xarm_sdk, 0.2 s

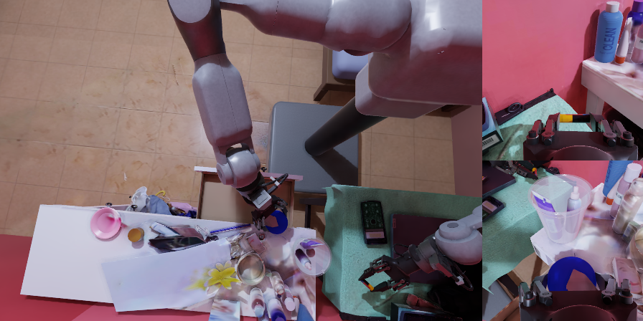R 427 -316 93, 45 46 -76, 72 -70 0, 75. L 591 -17 83, 63 -49 -60, -62 -78 -1, 48. Camera 359 -438 879, -16 -1 -99, -9 100 0
right.set_servo_cartesian([426.8, -315.6, 92.8, 179.8, -40.1, 45.8])
right.set_gripper_position(713)
left.set_servo_cartesian([591.5, -17.1, 83.2, -178.7, -53.0, -39.3])
left.set_gripper_position(454)

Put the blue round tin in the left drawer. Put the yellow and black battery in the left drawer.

right.set_servo_cartesian([411.8, -333.5, 89.5, 180.2, -39.7, 39.2])
right.set_gripper_position(606)
left.set_servo_cartesian([564.0, -30.4, 84.8, -178.6, -52.2, -45.8])
left.set_gripper_position(346)
